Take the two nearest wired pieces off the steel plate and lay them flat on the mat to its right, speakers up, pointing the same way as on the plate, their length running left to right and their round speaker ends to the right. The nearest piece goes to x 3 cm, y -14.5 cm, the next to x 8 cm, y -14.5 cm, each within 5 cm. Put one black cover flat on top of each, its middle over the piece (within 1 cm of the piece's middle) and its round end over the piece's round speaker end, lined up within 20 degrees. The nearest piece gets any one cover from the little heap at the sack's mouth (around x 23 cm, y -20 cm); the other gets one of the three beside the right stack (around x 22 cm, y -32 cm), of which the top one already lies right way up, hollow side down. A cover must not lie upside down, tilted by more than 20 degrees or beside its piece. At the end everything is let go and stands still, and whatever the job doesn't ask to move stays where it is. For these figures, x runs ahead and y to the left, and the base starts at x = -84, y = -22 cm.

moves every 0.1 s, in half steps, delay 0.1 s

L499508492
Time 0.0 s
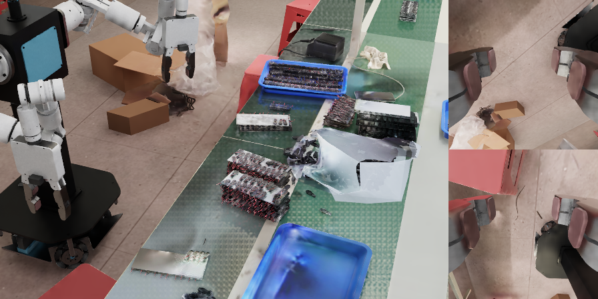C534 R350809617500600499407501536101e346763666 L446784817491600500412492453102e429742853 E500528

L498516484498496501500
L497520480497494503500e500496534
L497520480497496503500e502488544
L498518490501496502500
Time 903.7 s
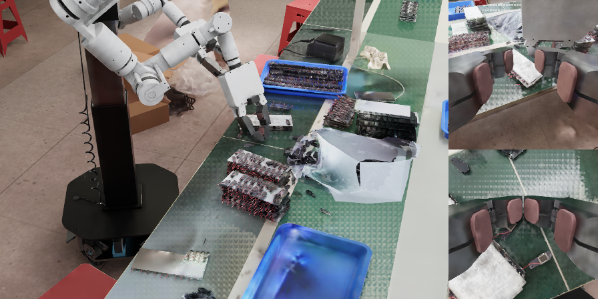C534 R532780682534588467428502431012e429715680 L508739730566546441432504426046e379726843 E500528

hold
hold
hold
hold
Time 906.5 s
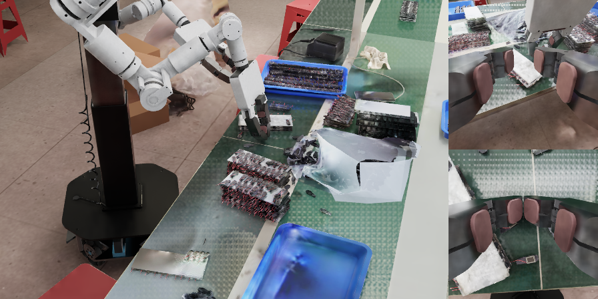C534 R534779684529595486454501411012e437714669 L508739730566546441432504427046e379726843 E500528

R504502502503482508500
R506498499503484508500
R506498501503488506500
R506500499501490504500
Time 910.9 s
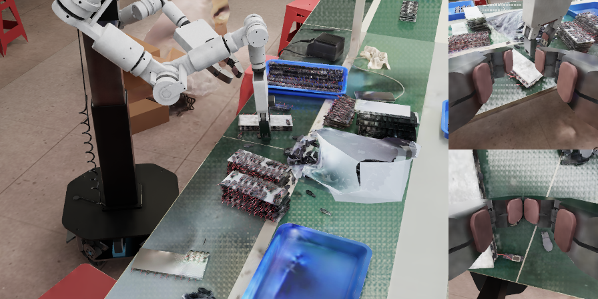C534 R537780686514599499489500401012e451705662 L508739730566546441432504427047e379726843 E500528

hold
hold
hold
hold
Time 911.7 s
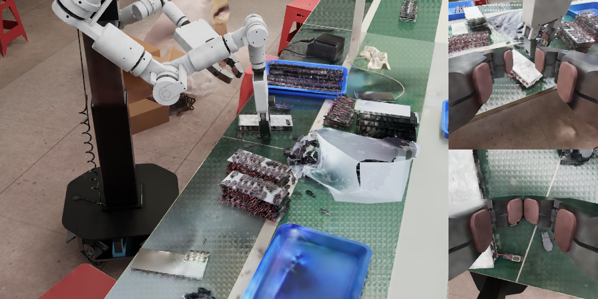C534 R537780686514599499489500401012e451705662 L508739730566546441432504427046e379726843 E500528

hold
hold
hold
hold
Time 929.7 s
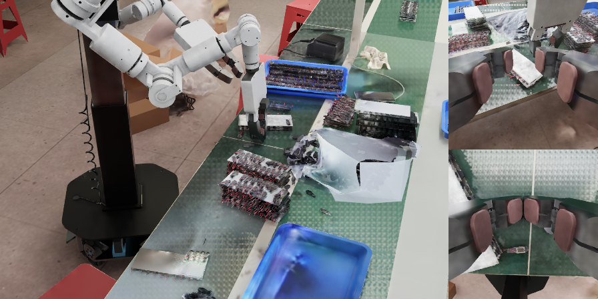C534 R530781683512599495464500407012e447708665 L508739730566546441432504427047e379726843 E500528

hold
hold
hold
hold
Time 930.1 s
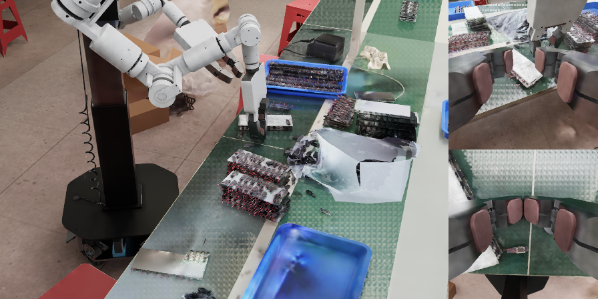C534 R530781683512599495464500407012e447708665 L508739730566546441432504427046e379726843 E500528

hold
hold
hold
hold
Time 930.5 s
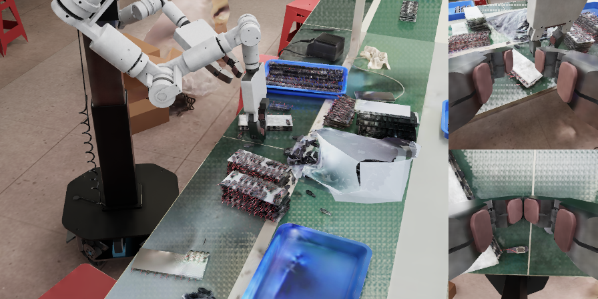C534 R530781683512599495464500407012e447708665 L508739730566546441432504427046e379726843 E500528

hold
hold
hold
hold
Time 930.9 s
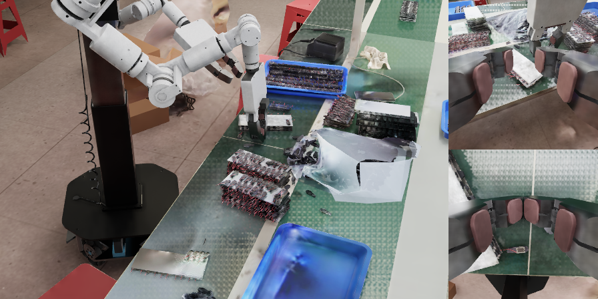C534 R530781683512599495464500407012e447708665 L508739730566546441432504427046e379726843 E500528

hold
hold
hold
hold
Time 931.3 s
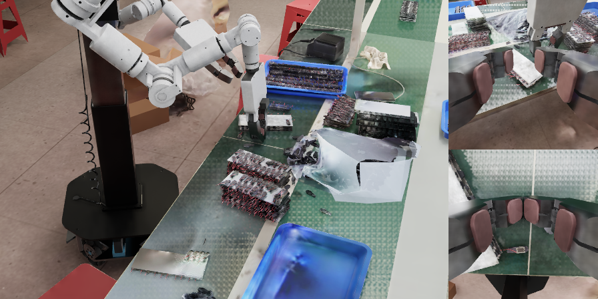C534 R530781683512599495464500407012e447708665 L508739730566546441432504427046e379726843 E500528

hold
hold
hold
hold
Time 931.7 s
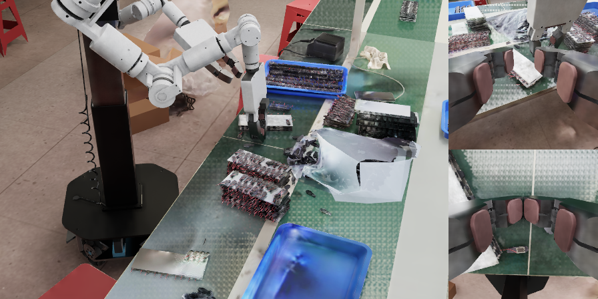C534 R530781683512599495464500407012e447708665 L508739730566546441432504427045e379726843 E500528

hold
hold
hold
hold
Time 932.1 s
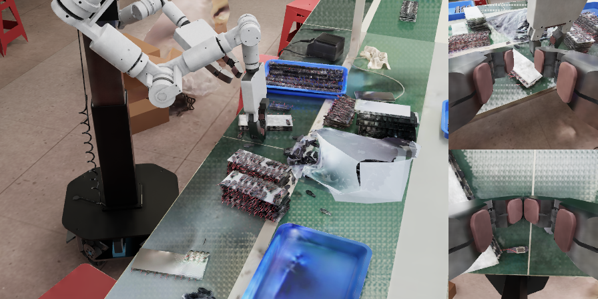C534 R530781683512599495464500407012e447708665 L508739730566546441432504427045e379726843 E500528

hold
hold
hold
hold
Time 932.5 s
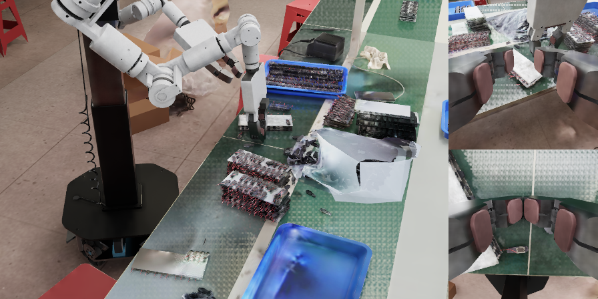C534 R530781683512599495464500407012e447708665 L508739730566546441432504427045e379726843 E500528

hold
hold
hold
hold
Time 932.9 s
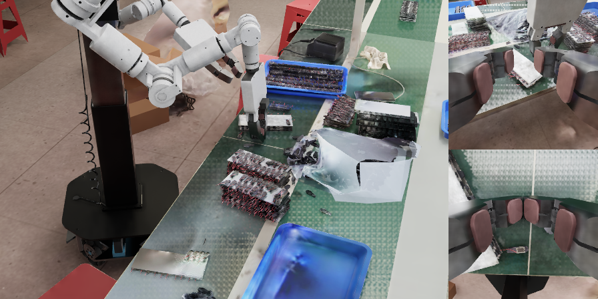C534 R530781683512599495464500407012e447708665 L508739730566546441432504427045e379726843 E500528

hold
hold
hold
hold
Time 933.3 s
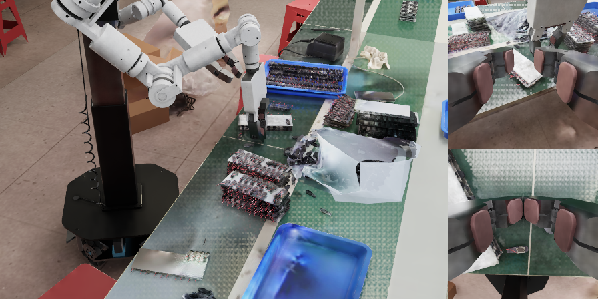C534 R530781683512599495464500407012e447708665 L508739730566546441432504427045e379726843 E500528

hold
hold
hold
hold
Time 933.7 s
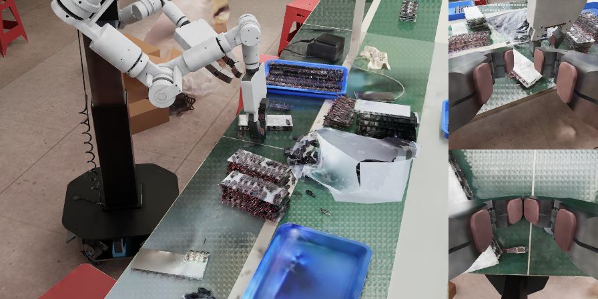C534 R530781683512599495464500407012e447708665 L508739730566546441432504427046e379726843 E500528

hold
hold
hold
hold
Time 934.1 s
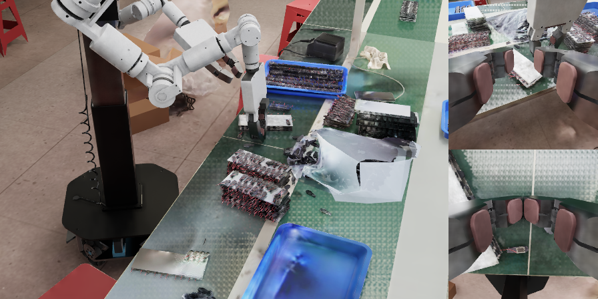C534 R530781683512599495464500407012e447708665 L508739730566546441432504427046e379726843 E500528

hold
hold
hold
hold
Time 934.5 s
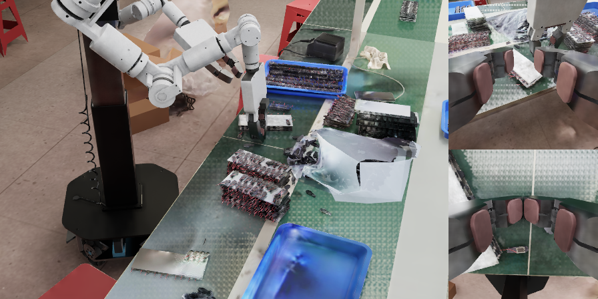C534 R530781683512599495464500407012e447708665 L508739730566546441432504427046e379726843 E500528

hold
hold
hold
hold
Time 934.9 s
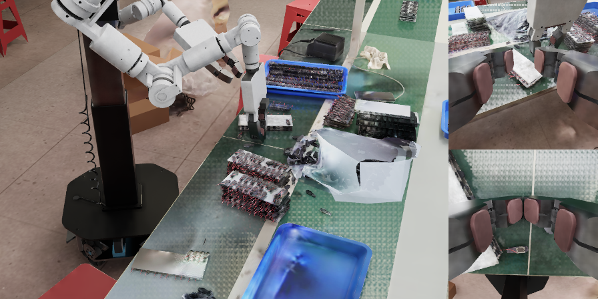C534 R530781683512599495464500407012e447708665 L508739730566546441432504427046e379726843 E500528

hold
hold
hold
hold
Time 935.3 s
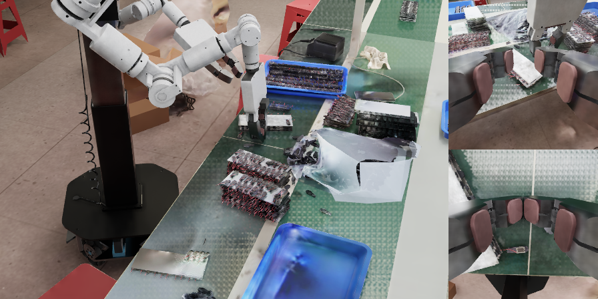C534 R530781683512599495464500407012e447708665 L508739730566546441432504427047e379726843 E500528

hold
hold
hold
hold
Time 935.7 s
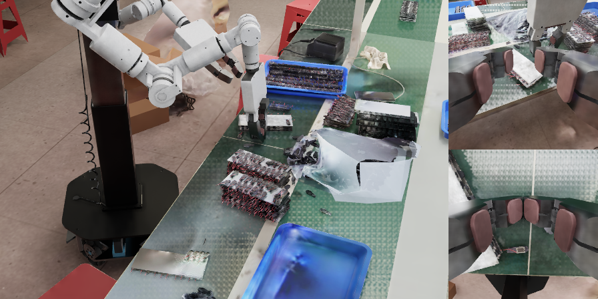C534 R530781683512599495464500407012e447708665 L508739730566546441432504427047e379726843 E500528

hold
hold
hold
hold
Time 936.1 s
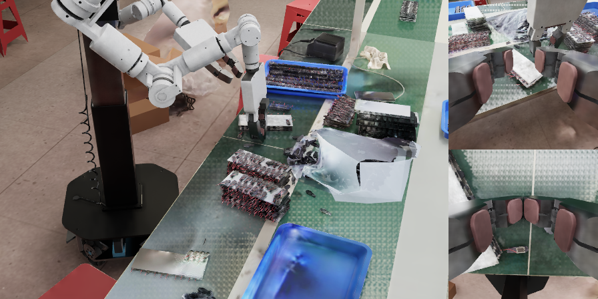C534 R530781683512599495464500407012e447708665 L508739730566546441432504427048e379726843 E500528

hold
hold
hold
hold
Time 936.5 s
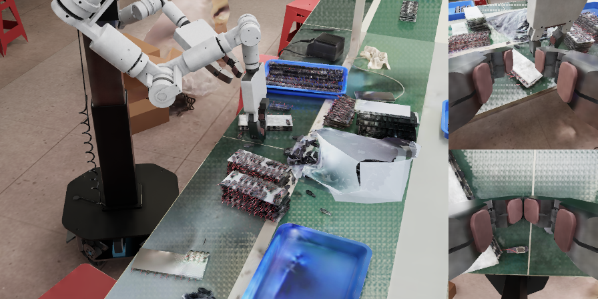C534 R530781683512599495464500407012e447708665 L508739730566546441432504427048e379726843 E500528

hold
hold
hold
hold
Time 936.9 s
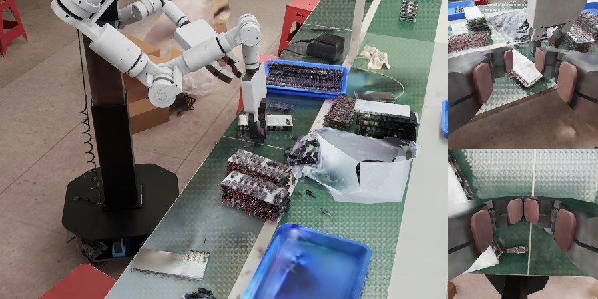C534 R530781683512599495464500407012e447708665 L508739730566546441432504427048e379726843 E500528

hold
hold
hold
hold
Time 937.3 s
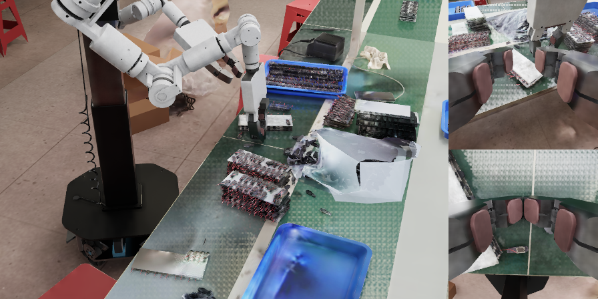C534 R530781683512599495464500407012e447708665 L508739730566546441432504427048e379726843 E500528

hold
hold
hold
hold
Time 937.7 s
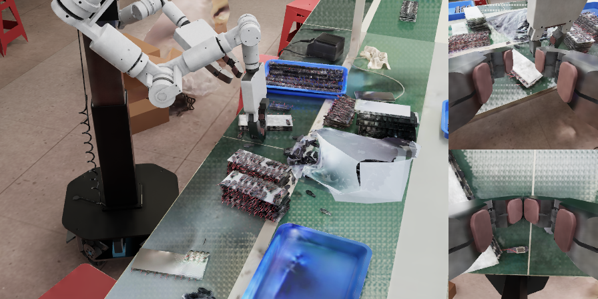C534 R530781683512599495464500407012e447708665 L508739730566546441432504427047e379726843 E500528

hold
hold
hold
hold
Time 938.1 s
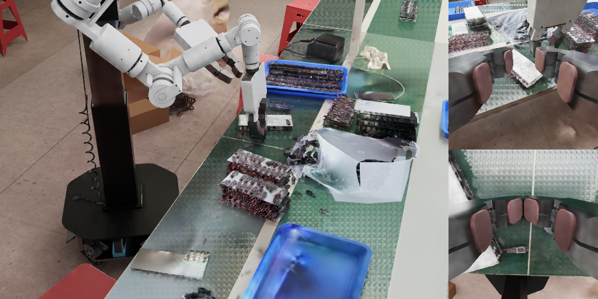C534 R530781683512599495464500407012e447708665 L508739730566546441432504427047e379726843 E500528

hold
hold
hold
hold
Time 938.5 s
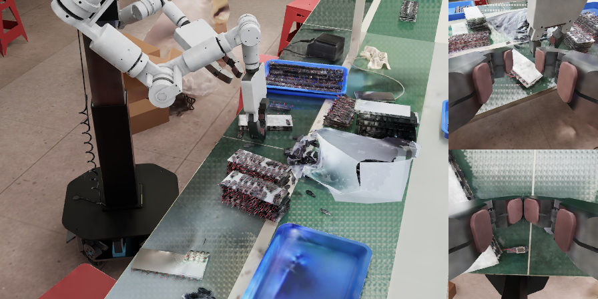C534 R530781683512599495464500407012e447708665 L508739730566546441432504427047e379726843 E500528

hold
hold
hold
hold
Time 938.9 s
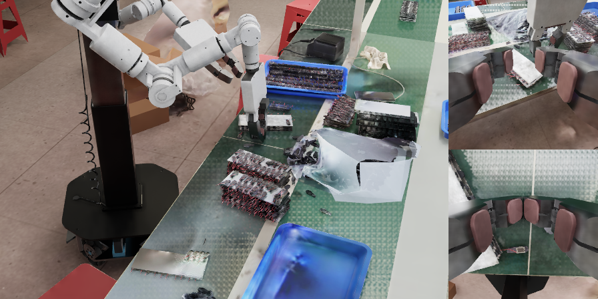C534 R530781683512599495464500407012e447708665 L508739730566546441432504427046e379726843 E500528

hold
hold
hold
hold
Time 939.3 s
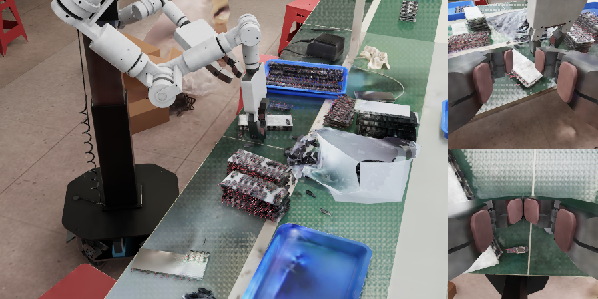C534 R530781683512599495464500407012e447708665 L508739730566546441432504427046e379726843 E500528

R504492499
R506484499
R504484502502516500500
R499488506504532502500
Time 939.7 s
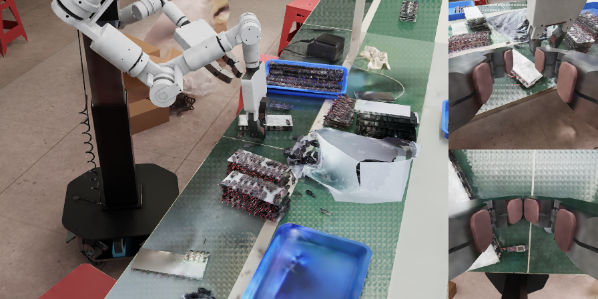C534 R530780683512599495461500408012e448707666 L508739730566546441432504427046e379726843 E500528

R497494510504536502500
R497498510502538500500
R495500509502536500500
R495500511504536502500
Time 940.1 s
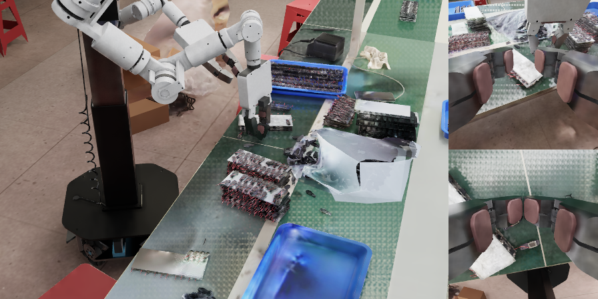C534 R529779684509599494437501422012e449706670 L508739730566546441432504427045e379726843 E500528

R497498510504536502500
R497498510502536502500
R497500510502536502500
R497500510504534501500
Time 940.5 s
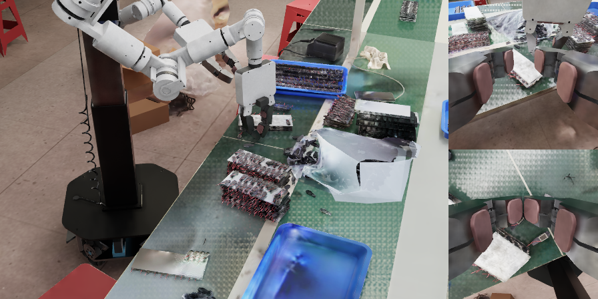C534 R528779686506600494418501443012e450704674 L508739730566546441432504427045e379726843 E500528

R497498506502520500500
R498500504502518500505
R498500504502526500505
R497500506502522502500
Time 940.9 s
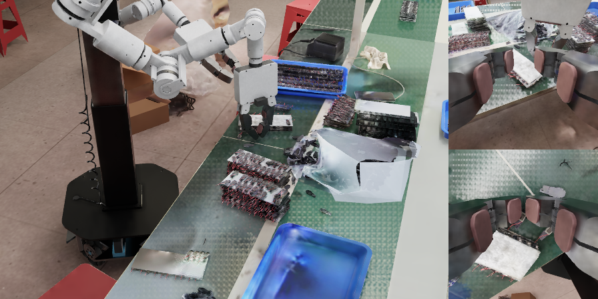C534 R528779687504600495408502460016e450702677 L508739730566546441432504427045e379726843 E500528

R497500506502520502500
R497500506502522500500
R497500506502520500500e504498497
R498500504502514500500e507498491
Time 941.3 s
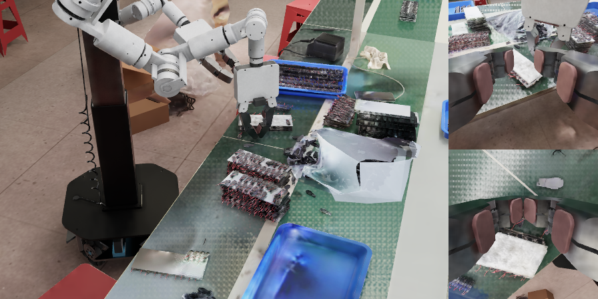C534 R527779688503600496403502475017e450701679 L508739730566546441432504427045e379726843 E500528

R500500500500516500500
R500498502500522502500
R497498506502522502500
R499498504502514500500
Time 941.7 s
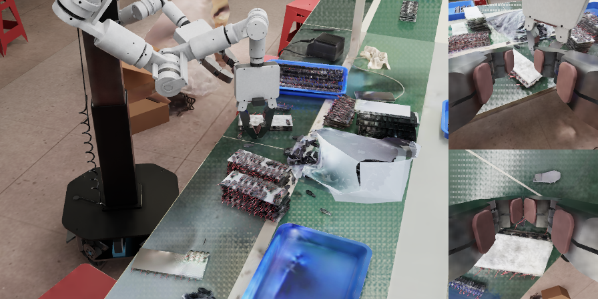C534 R527779688501600496401501490017e451701679 L508739730566546441432504427045e379726843 E500528

R500500502502514500500
R498500504502520500500
R497500506502522500500
R499500506500516500500e505498491
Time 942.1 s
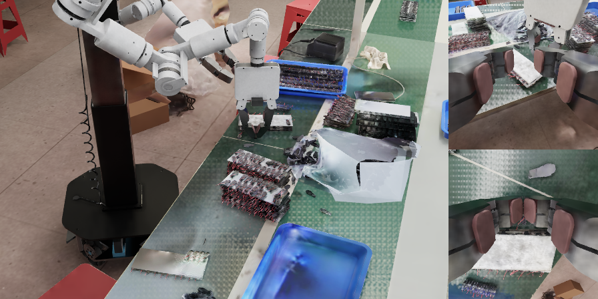C534 R526779689500600497400500503017e451700680 L508739730566546441432504427045e379726843 E500528

R500500502500506500500e506500487
R501500494
hold
hold
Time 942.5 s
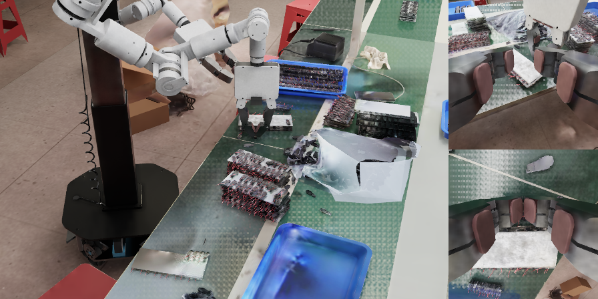C534 R526779691500600498400501508016e451700679 L508739730566546441432504427046e379726843 E500528

hold
hold
hold
hold
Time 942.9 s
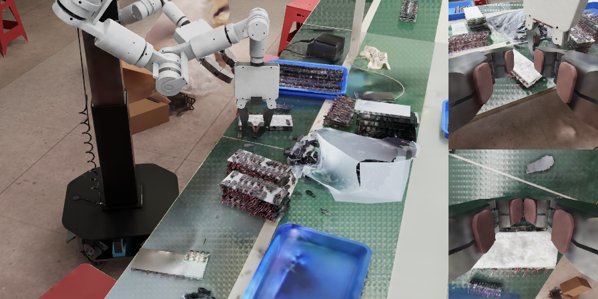C534 R526779691500600498400501508016e451700679 L508739730566546441432504427046e379726843 E500528

hold
hold
hold
hold
